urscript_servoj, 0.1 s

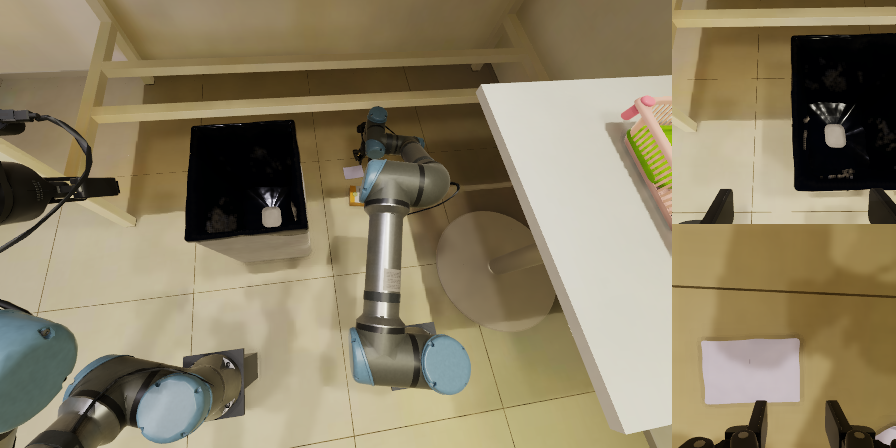R joints 78 -9 47 -126 -90 -15, 834 -320 -623, -1 0 -100, 6 -100 0, 42. L joints 72 -126 111 -101 -80 -16, 373 345 80, 49 0 -87, 0 -100 -1, 88. Camera 112 -12 512, 34 -10 -93, -13 -99 6
servoj([1.3620, -0.1589, 0.8121, -2.1951, -1.5657, -0.2686]) # right
rq_move(134) # right
servoj([1.2568, -2.2051, 1.9317, -1.7635, -1.4041, -0.2791]) # left
rq_move(0) # left

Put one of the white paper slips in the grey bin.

servoj([1.3617, -0.1439, 0.7983, -2.1966, -1.5645, -0.2704]) # right
